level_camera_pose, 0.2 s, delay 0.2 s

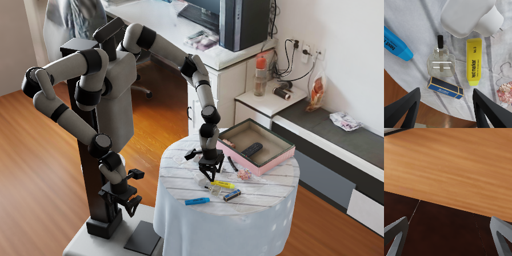R -238 1070 1084, -1 100 0, 84 1 -54, 89. L 91 1159 1362, 20 97 -10, 43 1 90, 59. Camera 1249, 0 56 83, 100 0 0
R441767521499600500584501446089 L523790591520597490543501590059

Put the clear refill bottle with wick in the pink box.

L521792589519598490546500589060
